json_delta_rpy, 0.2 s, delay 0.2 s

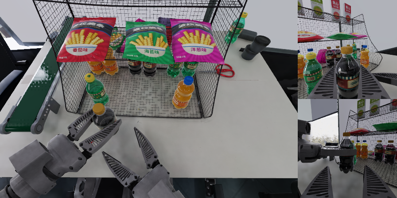R 423 -50 77, 76 65 -6, 65 -76 0, 100. L 490 -10 121, 77 -63 -7, -63 -77 0, 69. Camera 316 -129 494, 53 0 -85, 1 -100 0

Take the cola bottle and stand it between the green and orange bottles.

{"right": {"position": {"x": 25.5, "y": 22.7, "z": -0.2}, "grip": 0.85}, "left": {"position": {"x": 0.2, "y": 0.0, "z": 0.4}, "grip": 0.48}}
